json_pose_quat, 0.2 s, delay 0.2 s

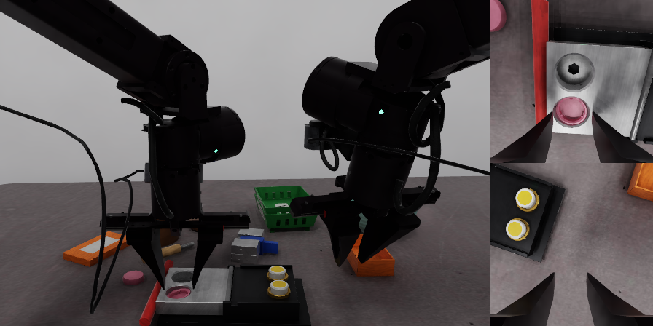R 212 -147 93, 31 9 -95, 23 -97 -2, 28. L 255 52 47, 1 1 -100, -3 -100 -1, 34. Camera -224 4 307, 97 -7 -23, -7 -100 0
{"right": {"position": [0.212, -0.147, 0.093], "rotation": [0.027, -0.980, -0.114, -0.160], "gripper": 0.028}, "left": {"position": [0.255, 0.052, 0.047], "rotation": [0.004, -1.000, 0.015, -0.007], "gripper": 0.034}}

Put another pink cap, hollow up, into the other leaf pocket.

{"right": {"rotation": [0.026, -0.980, -0.115, -0.160], "gripper": 0.029}, "left": {"position": [0.286, 0.080, 0.070], "rotation": [0.006, -0.998, -0.027, -0.055], "gripper": 0.036}}
